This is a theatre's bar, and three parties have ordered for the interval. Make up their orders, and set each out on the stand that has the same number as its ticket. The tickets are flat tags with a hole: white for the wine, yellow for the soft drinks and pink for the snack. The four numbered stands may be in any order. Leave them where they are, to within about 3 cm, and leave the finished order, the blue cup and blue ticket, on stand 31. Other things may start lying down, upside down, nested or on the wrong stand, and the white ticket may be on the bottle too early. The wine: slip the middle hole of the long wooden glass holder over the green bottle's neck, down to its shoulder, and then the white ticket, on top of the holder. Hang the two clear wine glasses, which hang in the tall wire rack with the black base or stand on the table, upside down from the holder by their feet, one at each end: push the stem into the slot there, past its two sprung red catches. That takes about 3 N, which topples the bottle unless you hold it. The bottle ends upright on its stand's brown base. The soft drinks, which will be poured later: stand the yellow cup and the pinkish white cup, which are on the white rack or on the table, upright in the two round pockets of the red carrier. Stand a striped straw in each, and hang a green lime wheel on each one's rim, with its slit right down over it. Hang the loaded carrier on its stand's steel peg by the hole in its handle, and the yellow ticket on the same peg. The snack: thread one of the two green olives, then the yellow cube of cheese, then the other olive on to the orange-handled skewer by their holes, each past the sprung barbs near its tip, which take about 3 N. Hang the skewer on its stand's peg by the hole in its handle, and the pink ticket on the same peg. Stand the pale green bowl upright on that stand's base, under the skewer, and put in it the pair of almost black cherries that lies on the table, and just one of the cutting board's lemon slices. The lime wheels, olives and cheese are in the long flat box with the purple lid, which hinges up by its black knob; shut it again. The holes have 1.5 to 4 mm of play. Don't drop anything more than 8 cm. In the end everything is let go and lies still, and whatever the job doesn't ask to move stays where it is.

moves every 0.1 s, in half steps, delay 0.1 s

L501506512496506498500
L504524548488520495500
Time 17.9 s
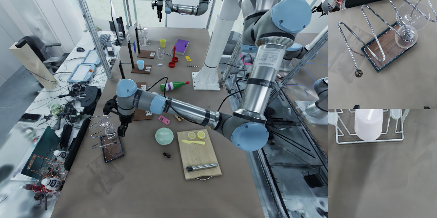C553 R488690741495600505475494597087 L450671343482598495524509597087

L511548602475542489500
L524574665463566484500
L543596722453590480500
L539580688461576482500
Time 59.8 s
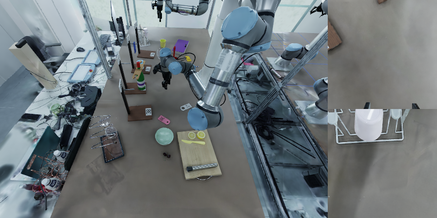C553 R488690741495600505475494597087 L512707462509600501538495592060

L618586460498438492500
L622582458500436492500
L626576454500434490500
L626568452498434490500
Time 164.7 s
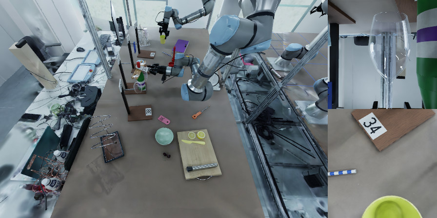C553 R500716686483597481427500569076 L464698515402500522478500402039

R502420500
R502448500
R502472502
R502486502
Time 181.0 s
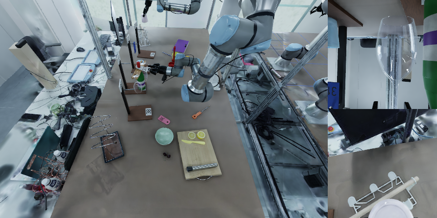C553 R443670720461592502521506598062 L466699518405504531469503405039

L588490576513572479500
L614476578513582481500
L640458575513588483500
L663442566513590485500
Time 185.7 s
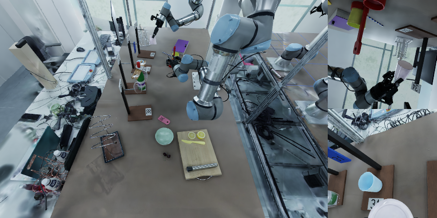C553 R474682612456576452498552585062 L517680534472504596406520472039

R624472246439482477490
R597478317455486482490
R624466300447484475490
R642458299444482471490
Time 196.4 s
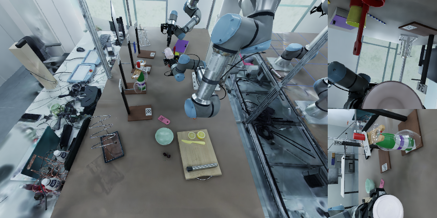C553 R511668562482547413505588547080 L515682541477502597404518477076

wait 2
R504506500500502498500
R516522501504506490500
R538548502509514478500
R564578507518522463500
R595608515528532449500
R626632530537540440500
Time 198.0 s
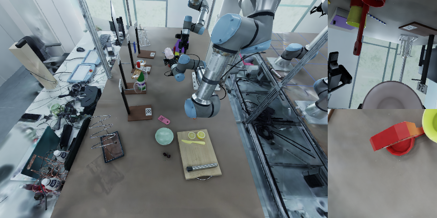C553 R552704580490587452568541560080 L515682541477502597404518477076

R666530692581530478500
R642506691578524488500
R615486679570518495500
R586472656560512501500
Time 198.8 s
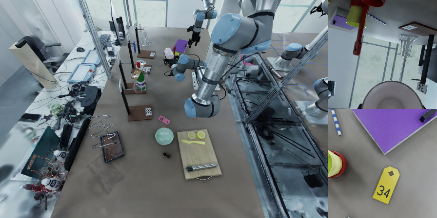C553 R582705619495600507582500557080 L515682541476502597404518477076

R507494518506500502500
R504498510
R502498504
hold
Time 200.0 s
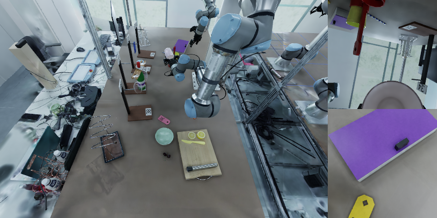C553 R588715643483592534579492560080 L515682541476502597404518477076

R487544683550448550500
R466530656541434552500
R448522633531420555500
R441516599519412551500
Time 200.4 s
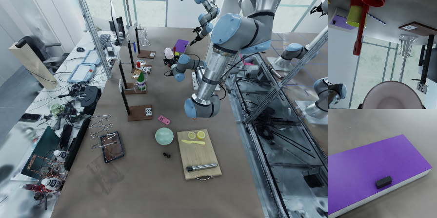C553 R587720663460579546568493573080 L515682541476502597404518477076

R443510561508416542500
R455508530501432530500
R471506511499454518500
R484504505498472510500
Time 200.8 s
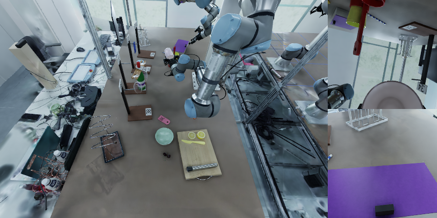C553 R580722672433567532541498591080 L515682541476502597404518477076

R492502502500486506500
R496502502500492502500
hold
hold
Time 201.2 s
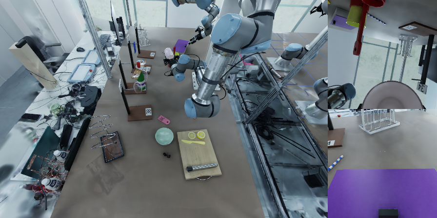C553 R579722672428565525533500594080 L515682541476502597404518477076

hold
hold
hold
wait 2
R494510502500502500474
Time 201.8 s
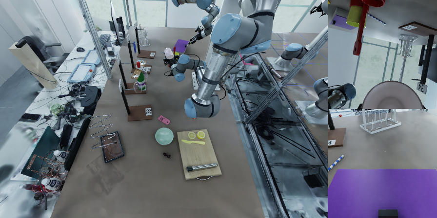C553 R579722673428564525532500595080 L515682541476502597404518477076

R488518503500502500474
R484524505500502500474
R482528503
R482528503500500500490
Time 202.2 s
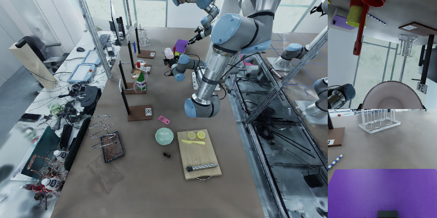C553 R578724673428564525533499594059 L515682541476502597404518477076

R482526503
R482524503
R484522503
R486520503
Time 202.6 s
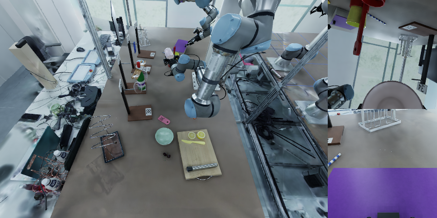C553 R575727674428564525533499595054 L515682541477502597404518477076

R486518503
R488516503
R490516500
R492512500
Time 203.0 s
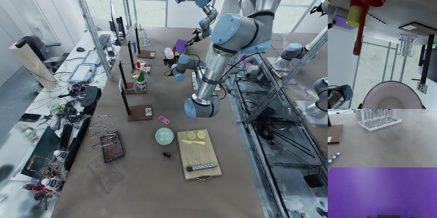C553 R573729675428564525533499595054 L515682541477502597404518477076

R494510500
R494508500
R494508500
R494508500
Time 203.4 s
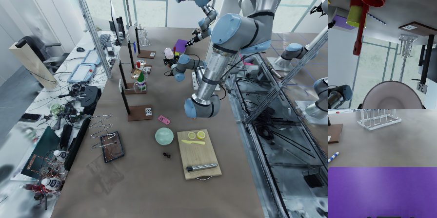C553 R572730675428564525533499595054 L515682541477502597404518477076

R494508500
R494508498
R494506498
R494506498
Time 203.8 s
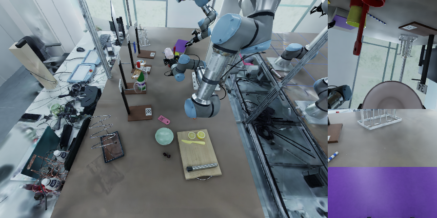C553 R572731675428564525533499595054 L515682541477502597404518477076

R494506498
R494506500
R494506500
R496506500
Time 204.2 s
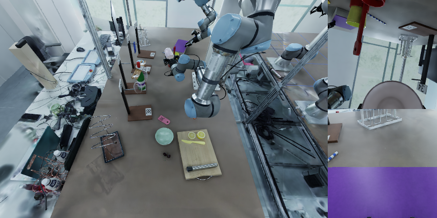C553 R571732675428564525533499595054 L515682541477502597404518477076

R496506500
R496506498
R496506498
R496504498
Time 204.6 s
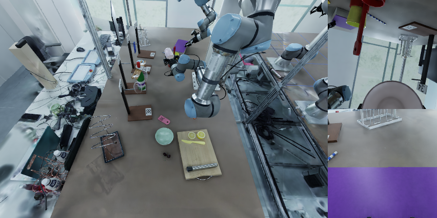C553 R570732676428564525533499595054 L515682541477502597404518477076

hold
hold
hold
R502500498498500500460
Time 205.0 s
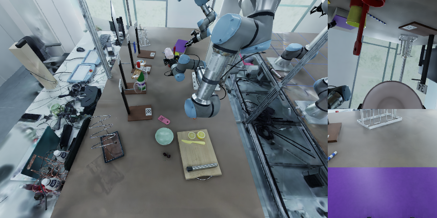C553 R570733676428564525533499595054 L515682541477502597404518477076

R502500498498500500460
R502500498498500500460
hold
R500500500500500500463
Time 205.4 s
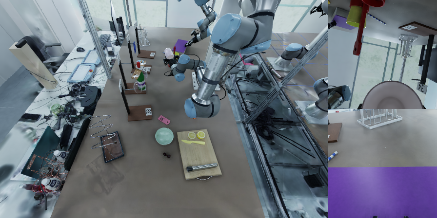C553 R570733675428564525533500595037 L515682541477502597404518477076

R500500500500500500463
R500500500500500500463
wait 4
R498486500
R496470502500500496490
R492456502498500494490
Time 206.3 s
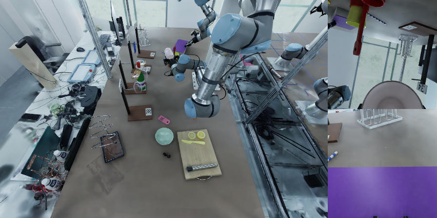C553 R570733675428564525533500595037 L515682541477502597404518477076

R488446505498500492490
R486442505498500490490
R482440507498500490490
R480442507498500490490
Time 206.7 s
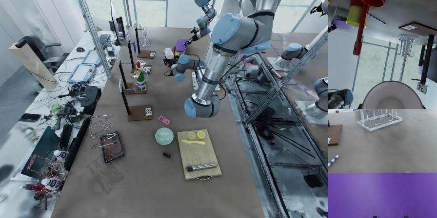C553 R568726676430567524533500595037 L515682541477502597404518477076

R476442507498500490490
R474442509498500490490
R470444509498500490490
R469446512498500490490
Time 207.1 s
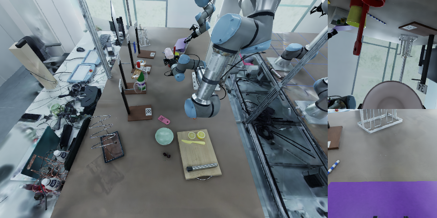C553 R566720677432570523533500595037 L515682541477502597404518477076

R467448512498500492490
R463450512498500492490
R461452514498500492490
R457454514498500490490
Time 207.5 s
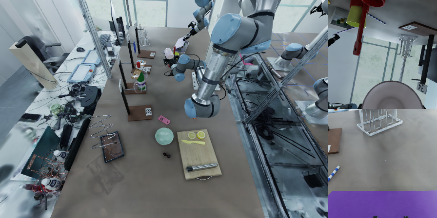C553 R562714678435573522533500595037 L515682541477502597404518477076

R455456514498500490490
R455462514495500488490
R455466514495500486490
R459472514495500486490
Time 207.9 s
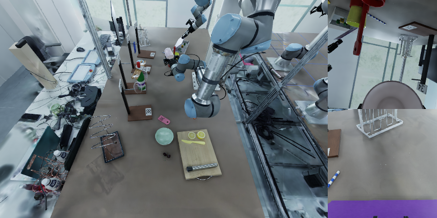C553 R557709680438576521533500594037 L515682541477502597404518477076

R459476516493500480490
R459478516491498476490
R463480514491498474490
R461482512489498471490
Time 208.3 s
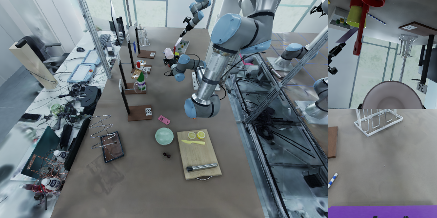C553 R552706682445581520534499594037 L515682541477502597404518477076

R458484508486496469490
R460486506487496471490
R458486504484496469490
R456488504484496467490
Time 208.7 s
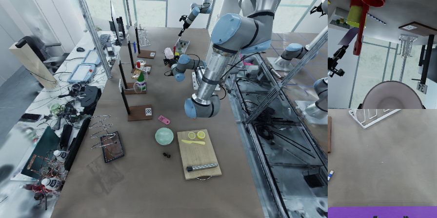C553 R548705684456588518534498594037 L515682541477502597404518477076

R458488502484496469490
R456490504484496469490
R456492506484498467490
R458492506486498469490
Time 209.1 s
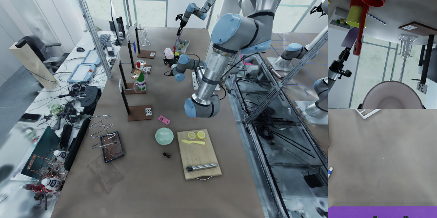C553 R544704685469594512533499594037 L515682541477502597404518477076

R458494508486498469490
R458496510486500467490
R460498510488500469490
R460500510486500467490
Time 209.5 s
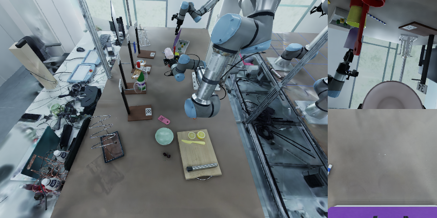C553 R539704687482598507533499595037 L515682541477502597404518477076

R459502512486500467490
R462502510488500469490
R461504512486500469490
R461506512486500467490
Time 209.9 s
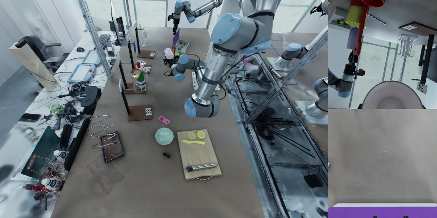C553 R535705688496600502532499595037 L515682541477502597404518477076

R465506512488500469490
R472504507491500476490
R482502505493500484490
R488500503496500492517
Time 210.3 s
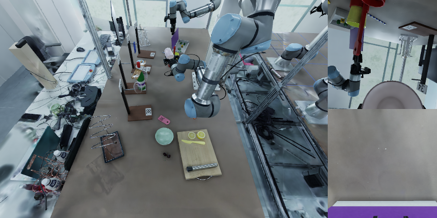C553 R530706689509600498532499595037 L515682541477502597404518477076

R494500500498500496517
R496500500498500498517
R498498500500500500517
R500500500500500500512
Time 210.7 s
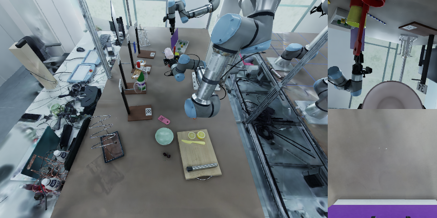C553 R529706690511599496532500595048 L515682541477502597404518477076

hold
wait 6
R500480500
R498462500
R496430500
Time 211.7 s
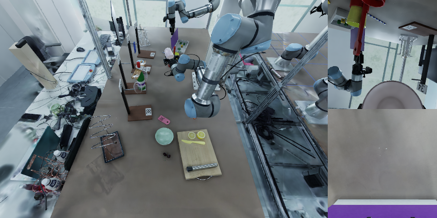C553 R529705690511599497532500595054 L515682541477502597404518477076

R494404500
R494398500
R494402500
R496428500
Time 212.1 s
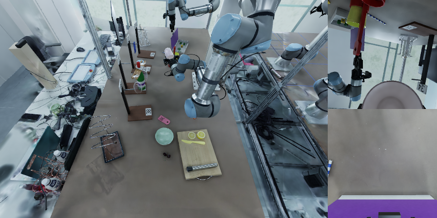C553 R529696690511599497532499595054 L515682541477502597404518477076

R498452500
R498472500
R498486498
R498492498
